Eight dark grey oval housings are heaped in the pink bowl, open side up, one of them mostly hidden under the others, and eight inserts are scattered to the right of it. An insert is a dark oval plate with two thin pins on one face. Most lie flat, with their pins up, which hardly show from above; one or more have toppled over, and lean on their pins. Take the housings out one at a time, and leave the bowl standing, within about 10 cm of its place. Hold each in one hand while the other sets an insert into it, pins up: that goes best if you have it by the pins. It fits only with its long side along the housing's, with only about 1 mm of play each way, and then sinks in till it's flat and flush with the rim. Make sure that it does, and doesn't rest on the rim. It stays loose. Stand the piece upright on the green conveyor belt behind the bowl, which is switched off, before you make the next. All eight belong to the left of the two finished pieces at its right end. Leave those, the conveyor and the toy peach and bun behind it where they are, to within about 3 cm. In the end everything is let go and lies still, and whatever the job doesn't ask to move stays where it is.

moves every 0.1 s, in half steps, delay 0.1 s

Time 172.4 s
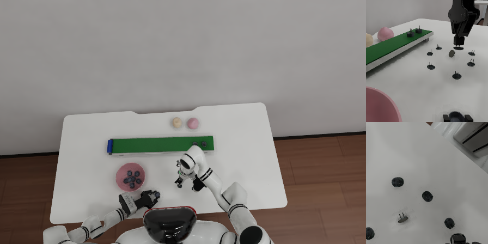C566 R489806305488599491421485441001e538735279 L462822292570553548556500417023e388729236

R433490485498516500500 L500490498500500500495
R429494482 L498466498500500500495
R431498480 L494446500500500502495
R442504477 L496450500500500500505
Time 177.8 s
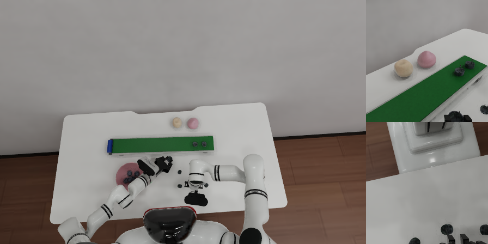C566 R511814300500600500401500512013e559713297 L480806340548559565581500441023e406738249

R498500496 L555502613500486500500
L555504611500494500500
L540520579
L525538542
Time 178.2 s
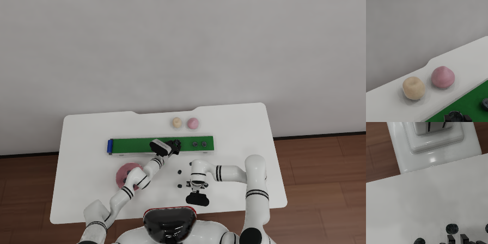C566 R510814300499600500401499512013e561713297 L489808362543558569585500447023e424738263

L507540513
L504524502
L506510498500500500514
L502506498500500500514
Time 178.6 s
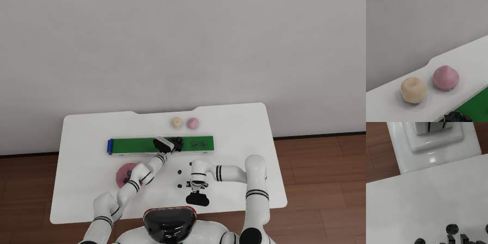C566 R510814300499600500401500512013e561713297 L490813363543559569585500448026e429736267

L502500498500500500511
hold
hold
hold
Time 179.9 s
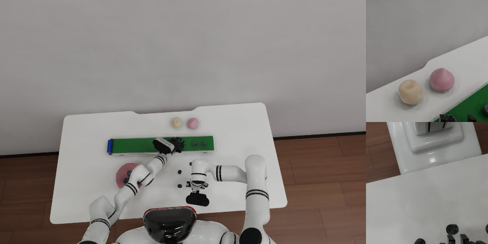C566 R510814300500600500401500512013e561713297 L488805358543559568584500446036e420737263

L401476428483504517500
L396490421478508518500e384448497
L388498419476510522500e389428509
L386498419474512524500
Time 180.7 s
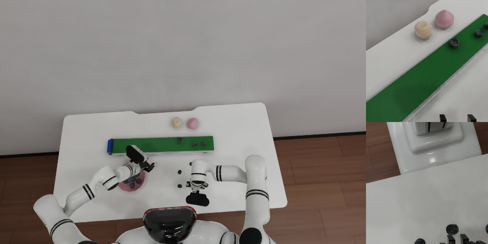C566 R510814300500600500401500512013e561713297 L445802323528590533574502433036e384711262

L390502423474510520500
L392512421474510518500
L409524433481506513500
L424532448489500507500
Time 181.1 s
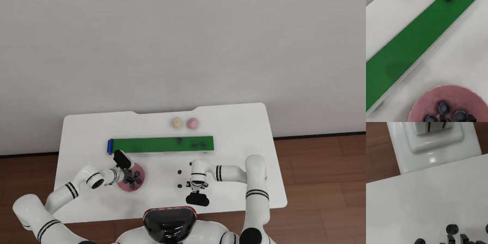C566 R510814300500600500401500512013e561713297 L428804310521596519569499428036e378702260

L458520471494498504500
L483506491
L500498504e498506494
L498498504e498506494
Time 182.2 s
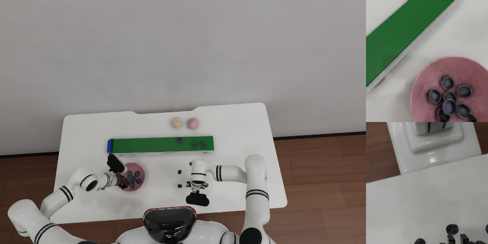C566 R510815300499600500401499511013e560714297 L423808308519597517570499428036e377703257

R500554498500494498500 L521548512
R500534496 L515540507
R498516498 L510528505
R500508498 L506520500
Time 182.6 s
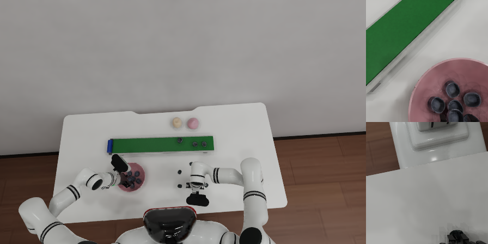C566 R510823300500600500400500508013e558718295 L425817309520597517570498428036e380709259

R498502498500498500486e503514490 L504510500500500498481
R498502498500498500486e505514490 L504504500500500498481
R498502496498502502494 L504502498500500500487
L504502498500500500495
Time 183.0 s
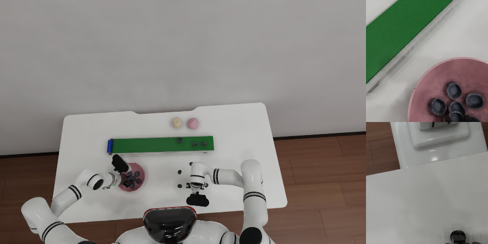C566 R510823300500600500400500507001e558719294 L425817310520596517570498429023e381710259

L504502498500500500495
L504500498500500500495
L502500498500500500505
hold
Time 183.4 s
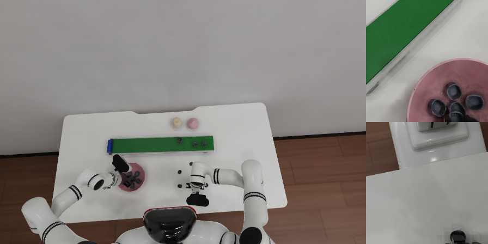C566 R510823300499600500400499508001e559719294 L426817310520596518570498429023e381709259

hold
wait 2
R500492500 L498460494
R500486500 L499418490
R498478502 L523402484502506500500
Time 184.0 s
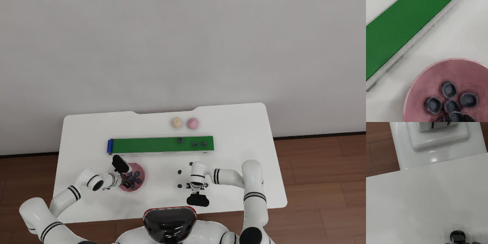C566 R511822299500600499400500508001e559718294 L427808307520597517570498429023e379705259

R498472506 L550408474502510500500
R494468506502498500500 L588448459502516500500
R492466503502494500500 L604484456504516502500
R484466503500490502500 L621506443502518502500
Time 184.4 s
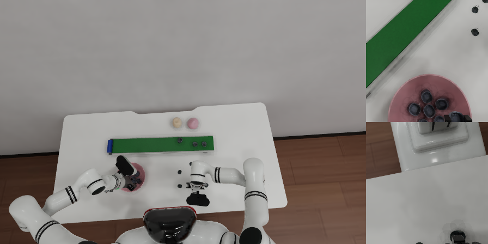C566 R510816299500600499400500505001e559716296 L443800299520597516565499424023e382705263

R477470506498486504500 L623512446502520500500
R469476508500484504500 L598548458500518500500
R469480508500484504500 L575584468500514500500
R465486505498480506500 L533598483
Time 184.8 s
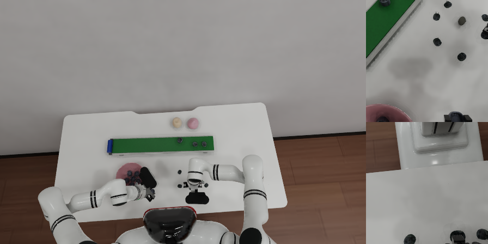C566 R505812300498600498400498495001e557713297 L460809292521597515557501418023e390716267

R461488505498480506500 L515592491
R461488505500480506500 L496564502
R460488503500478506500 L500538500
R462490503500478506500 L502516502500500498514
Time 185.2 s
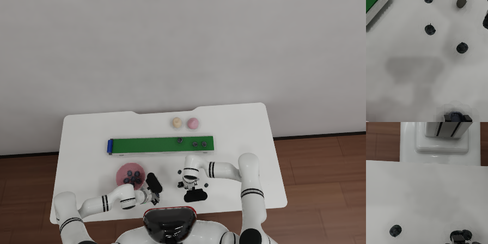C566 R499810300495600496402495479001e553712299 L461822291521597514556500417023e395724264

R459488505500478506500 L500506500500500500507
R459488505498478506500 L500498502511500483500
R459488505497480508500 L502494502523500466500
R461488505499480508500e480502498 L490498497525498462500
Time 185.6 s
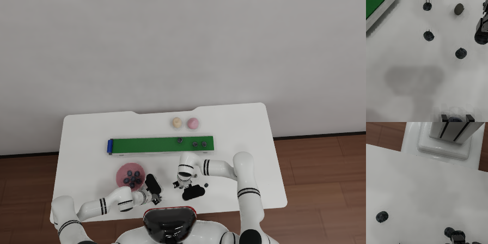C566 R492809301492599493407490464001e548711299 L463822291533592522555500417031e391724256

R462488503500480506500 L490500497527498462500
R462490503500482506500 L490502499527498460500e473498410
R462490503500482506500 L488504497525498462500
R462488503502484506500 L488504501525496460500
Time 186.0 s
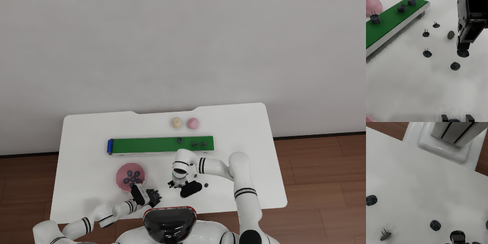C566 R486807302490599491414487451001e544711299 L463821291557572538555500417031e384725240

R460488503502486506500 L492504499527498460500
R460490501500490504500 L494506498518500473500
R460492499500494502500 L498506498509500485500
R460494495 L502500502504500494487e515516485
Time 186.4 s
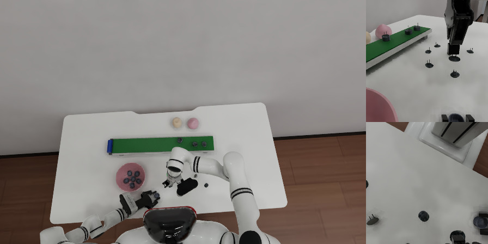C566 R478805302488599491418485445001e538710299 L462822291570554547556500417031e387729235

R462496493 L500500502502500498487e507508483
R467500491 L498492504502500500491
R469502489 L498488502500500500495
R471502490 L498464504500500500495
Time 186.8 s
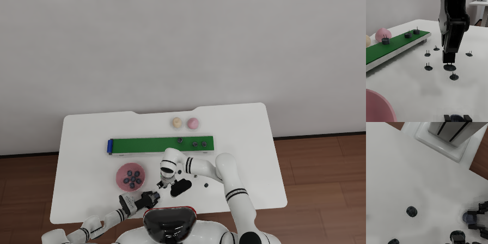C566 R472806300488599491418485444001e532710298 L463821291571553547555499417023e388729233

R473502490 L494446504500498502495
R479502490 L494450506502498500505e472470478
R481502490e484488501 L494466502
R485502493e486486501 L494486502
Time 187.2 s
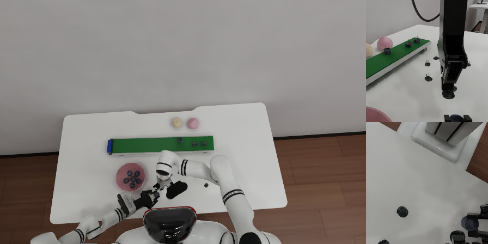C566 R468806297488599490418484445001e528710297 L463812291571553547556500417023e383725231

R488502497 L496494502
R494502502 L494500504
R494500498 L494500504
L494500504
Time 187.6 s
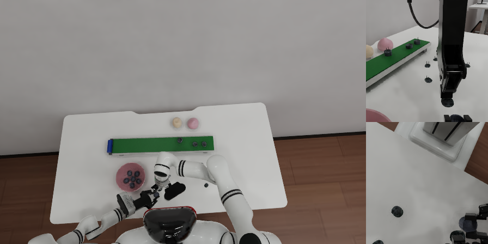C566 R467807297488599491418485445001e527709297 L463812291571553547556500417023e383724230

L496500502
hold
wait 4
R489502481500506500500
R479504464500512500500
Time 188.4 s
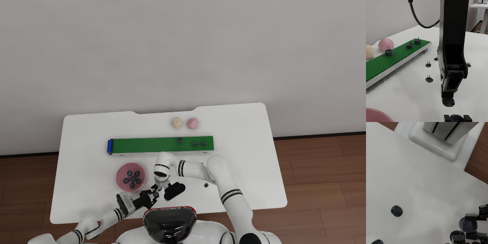C566 R466807297488599491417485447001e526709296 L462812291570553548556500417023e383724230

R475506464
R478508478
R488510495
R496512500e488492499
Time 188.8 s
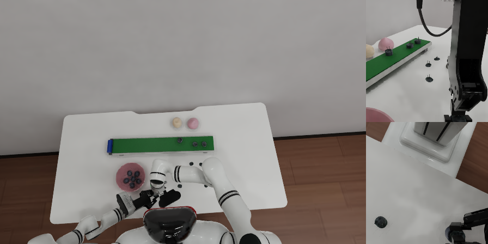C566 R462809291487599491416484449001e523710295 L462812291570553548556500417023e383724230

R502510504e492488501
R502506506
R506502506
R506500506
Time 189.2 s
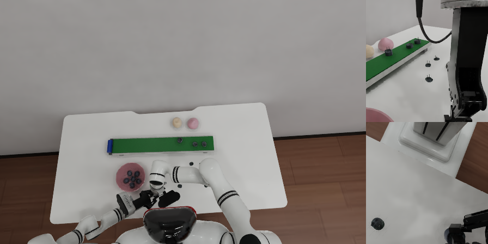C566 R462810291487599491416485449001e522709295 L462812291570553548556500417023e383724230

R504500506
R506502506
R506502506
R504500506e496484506
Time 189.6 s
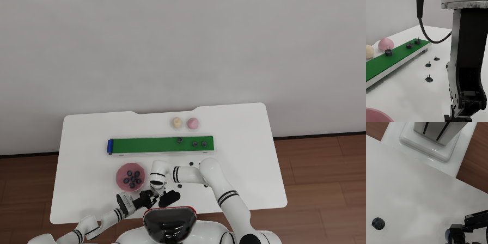C566 R462810291487599491416484449001e522708295 L462812291570553548556500417023e383724230

R504500506500502498514e494482506
R504500506500502498509
R504498504500502500506
R498494500
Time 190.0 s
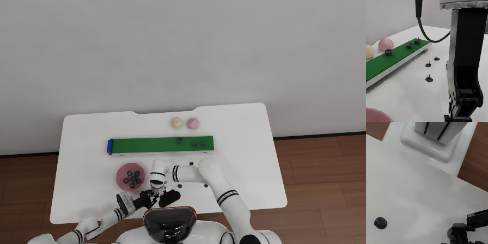C566 R463810291487599491415485449009e522706296 L462812291570553548556500417023e383724230

R498482502
R498472502
R505470508
R511474517e507468515
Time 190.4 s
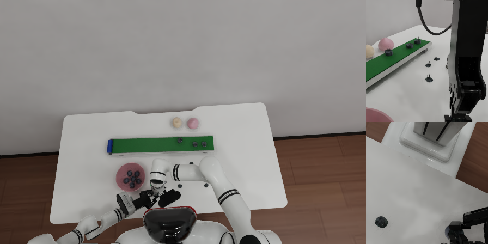C566 R463806292487599491415484449009e523705297 L462812291570553548556500417023e383724230

R510484521e505474510
R508492521
R507496515
R509496517
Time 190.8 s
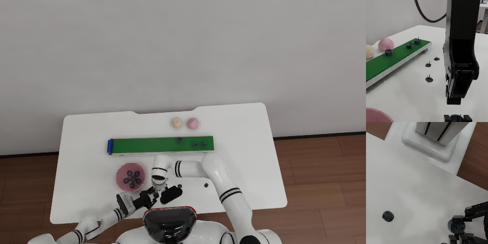C566 R465804295487599491416484449009e524702298 L462812291570553548556500417023e383724230

R509498515
R505498514
R501498508
R500498504
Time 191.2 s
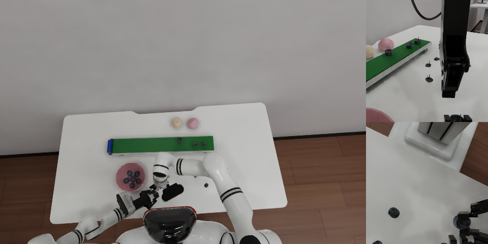C566 R466803297487599491415485449009e525701299 L462812291570553548556500417023e383724230

hold
hold
R490508479505502490500
R479518460511502483500
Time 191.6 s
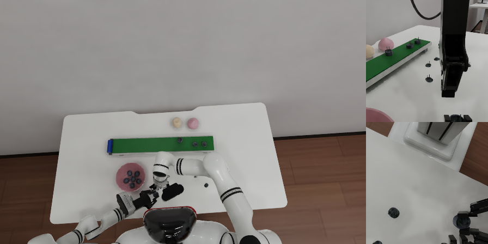C566 R465804295491599494413489451009e520702296 L462812291570553548556500417023e383724230

R478526452511496483500
R488530473511496485500
R496524494507498491500
R500518496504500494500
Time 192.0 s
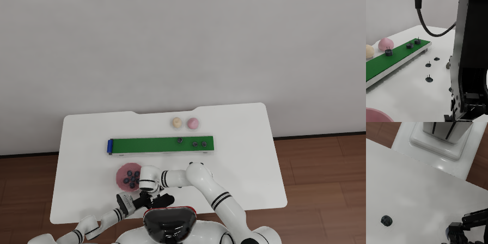C566 R462809290499600499414499450009e511703291 L462812291570553548556500417023e383724230

R502510502502500498490
R500504498500498500490
hold
R500502500
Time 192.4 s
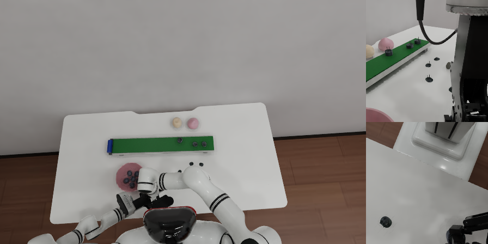C566 R462810290500600500414500449001e510703290 L462812291570553548556500417023e383724230

R500498500
R500492500
R509486509502500506500e524478526
R517484515501500512500e547474542
R521486520501500512500
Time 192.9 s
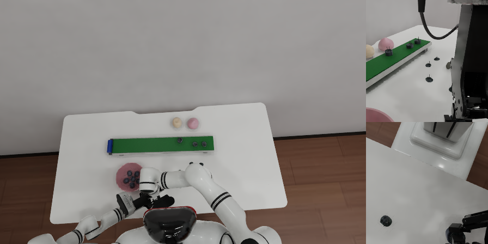C566 R464808292495600500414496449001e514701293 L462812291570553548556500417023e383724230

R515490513499500510500
R511496509499498510500
R511500511501500510500
R513502511501500510500
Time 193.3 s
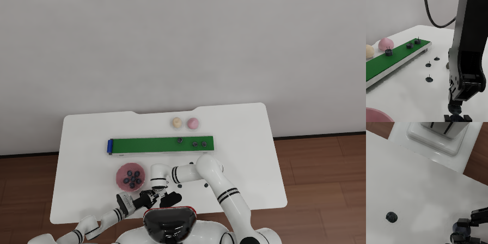C566 R466806294487599500415489449001e524700299 L462812291570553548556500417023e383724230

R513502509499498510500e547518514
R513502511499500510500e549522510
R508500505500502506500
hold
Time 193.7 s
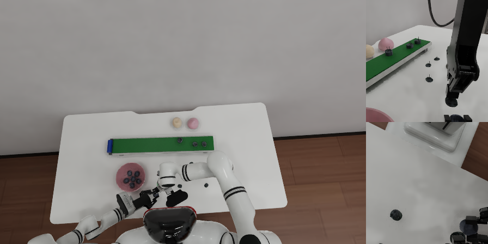C566 R468807296482598500415485449001e530702300 L462812291570553548556500417023e383724230

hold
hold
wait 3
R485502485
R470504472500504498500
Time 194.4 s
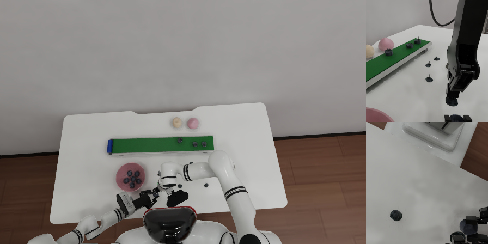C566 R467807295482598501414485450001e528702300 L462812291570553548556500417023e383724230

R468508467
R474508478
R487510493
R494512496e499518492
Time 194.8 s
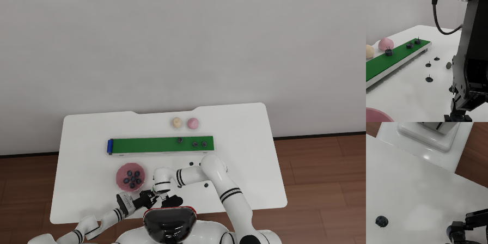C566 R463808291483599501414485451001e525703298 L462812291570553548556500417023e383724230

R498510498e504518494
R500508498
R502504498
R502502500
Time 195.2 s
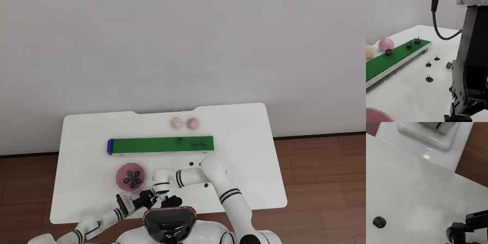C566 R462810291483598501414485451001e525706297 L462812291570553548556500417023e383724230

R504502500
R504502500
hold
hold
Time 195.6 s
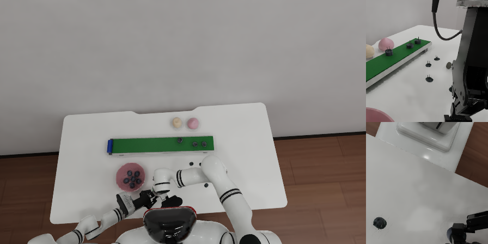C566 R463810291483598501414485451001e525706297 L462812291570553548556500417023e383724230

R502502500500500500514
R502502500500500500509
R500498500500500500506
R498496498
R498484498
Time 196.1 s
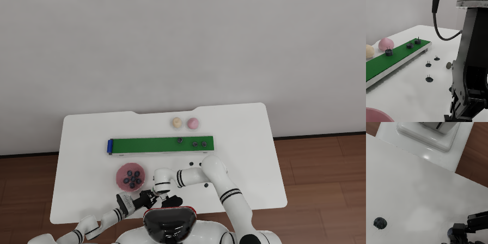C566 R463810291483598501414485451009e525705298 L462812291570553548556500417023e383724230

R498472500
R503470508
R511474515
R511484519
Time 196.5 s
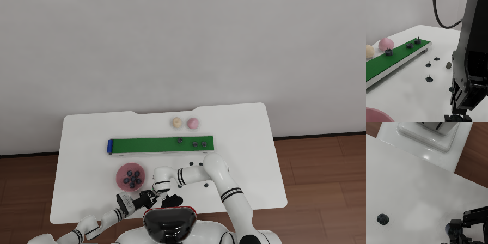C566 R464805293483598501414485451009e526703299 L462812291570553548556500417023e383724230

R507492515
R507496511
R507496513
R507498513
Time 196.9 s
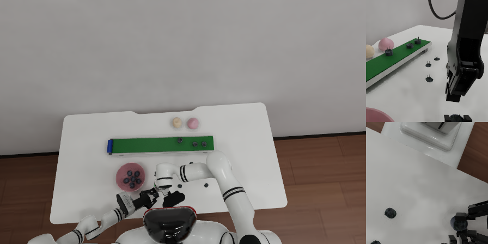C566 R465803296483598501415485450009e528701300 L462812291570553548556500417023e383724230

R505498510
R502498506
hold
hold
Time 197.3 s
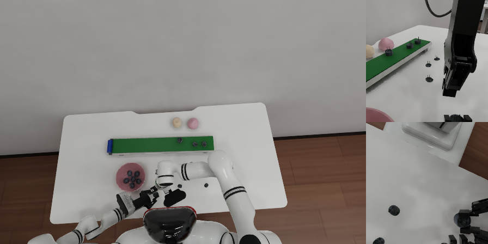C566 R466803297483598501414485451009e531701301 L462812291570553548556500417023e383724231

hold
R525494484502488498505 L509486537500496500500
R551488466504474498505 L518474574498492502500
R556498476508442495500 L526466606500486502500
R544510498513418493500 L529470615500480502500
R531516513513412493500e510510499 L533480617500474500500
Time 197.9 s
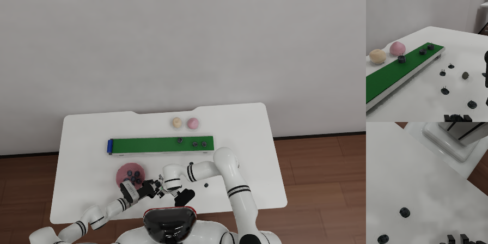C566 R476803294486599500447493415013e535699302 L467806312563555555566500425023e387728237

R525516512511412493500e506516496 L537488617500472500500
R521518514509416493500 L535498617500472500500
R519518512509414493500 L535502619500472498500
R521518512509412493500 L533504617500474498500
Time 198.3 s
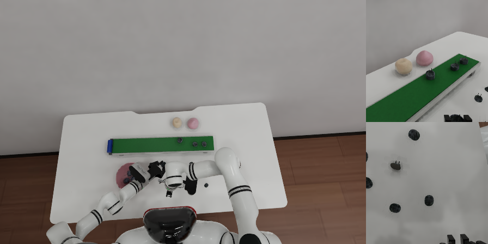C566 R480806297490600500503500400013e535700302 L472806334552554566578500438023e398735243

R521518512509412493500e502518496 L535502617502476498500
R521518512507412493500e504524494 L535504615502486498500
R521518510503412492500 L537508611500494498500
R521518512503412492500 L522522578
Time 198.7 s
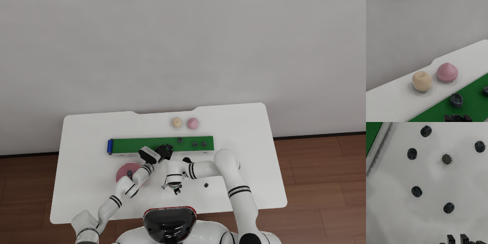C566 R485810300496600500572503430013e535703301 L479807359545553572585500447023e415739256

R525522514503414492500 L515536539
R525522516500428494500e510524495 L505538510
R525522516500444496500e517530493 L502522502
R515514507500474498500 L504508500500500500514
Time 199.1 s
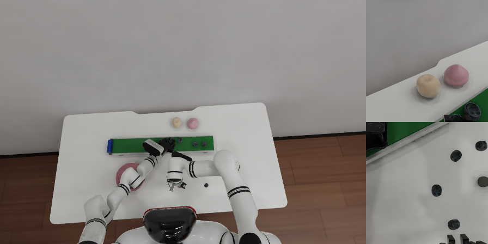C566 R490814303500600500596500471013e536704301 L480812362545553572585500447025e421737265

R502504498 L500506498498500500514
L502502498500500500510
hold
hold
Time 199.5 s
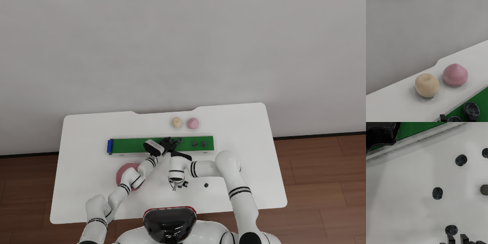C566 R491814303500600500596500472013e537706301 L480812362545553572585500447036e422737265

hold
hold
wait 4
L493476491
L487454481
